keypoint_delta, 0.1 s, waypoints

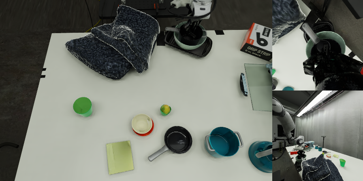R 267 740 702, 0 100 0, 76 -1 65, 19. Camera 821, -1 89 45, 100 1 0

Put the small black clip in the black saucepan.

R502514500512500511484501487
